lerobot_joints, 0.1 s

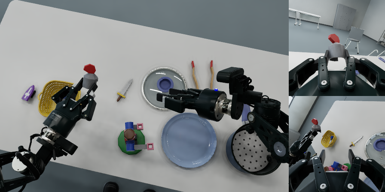R joints 90 -35 -21 76 -52 23 29, 427 -46 264, 19 82 -54, 53 -55 -65, 57. L joints -18 40 -24 -107 -63 -29 -29, 422 181 234, 94 -34 -8, -31 -92 25, 41. Camera 205 -28 992, 27 5 -96, 19 -98 0
{"right_j1.pos": 89.7, "right_j2.pos": -34.9, "right_j3.pos": -20.6, "right_j4.pos": 75.8, "right_j5.pos": -51.6, "right_j6.pos": 22.5, "right_j7.pos": 28.8, "right_grip.pos": 65, "left_j1.pos": -18.1, "left_j2.pos": 40.0, "left_j3.pos": -23.9, "left_j4.pos": -106.7, "left_j5.pos": -62.6, "left_j6.pos": -29.5, "left_j7.pos": -28.9, "left_grip.pos": 47}

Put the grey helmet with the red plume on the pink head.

{"right_j1.pos": 89.7, "right_j2.pos": -34.9, "right_j3.pos": -20.7, "right_j4.pos": 75.9, "right_j5.pos": -51.6, "right_j6.pos": 22.6, "right_j7.pos": 28.7, "right_grip.pos": 66, "left_j1.pos": -21.8, "left_j2.pos": 30.7, "left_j3.pos": -21.9, "left_j4.pos": -99.1, "left_j5.pos": -54.8, "left_j6.pos": -27.3, "left_j7.pos": -23.6, "left_grip.pos": 0}
